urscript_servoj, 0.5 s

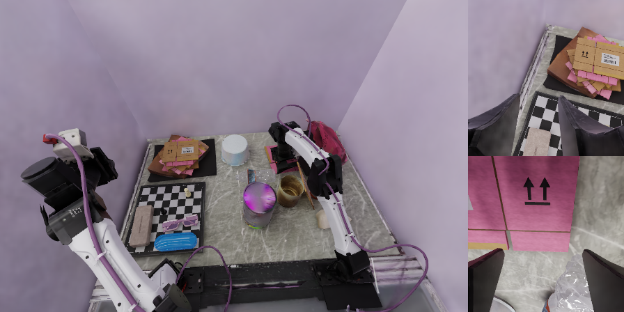R joints 18 147 139 -83 12 102, 475 -153 40, 5 -20 -98, -99 -11 -3, 80. L joints 43 59 78 -37 25 7, 269 459 386, 93 27 -26, 28 -96 0, 40. Camera -82 72 826, 63 -1 -78, -5 -100 -3
servoj([0.3194, 2.5735, 2.4287, -1.4431, 0.2111, 1.7850]) # right
rq_move(23) # right
servoj([0.7436, 1.0233, 1.3682, -0.6397, 0.4311, 0.1288]) # left
rq_move(141) # left

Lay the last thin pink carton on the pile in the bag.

servoj([0.3176, 2.5681, 2.3769, -1.3999, 0.2067, 1.7922]) # right
rq_move(21) # right
rq_move(139) # left
